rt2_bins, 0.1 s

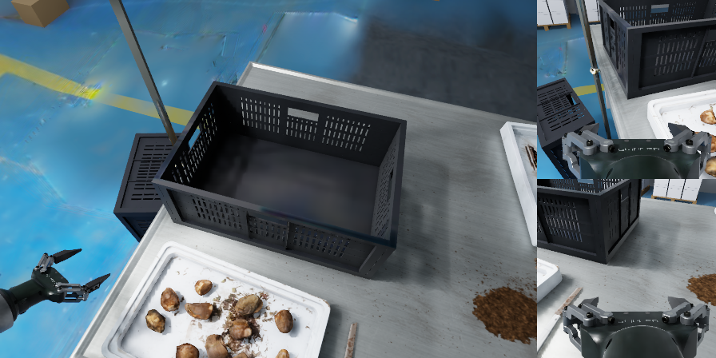R 306 -474 145, 77 29 -57, 36 -93 2, 102. L 301 327 149, 78 -25 -57, -29 -96 1, 102. Camera 184 -133 869, 53 17 -83, 31 -95 0

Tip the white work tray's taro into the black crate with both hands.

0 131 137 126 128 130 123 99 132 125 124 128 130 130 100
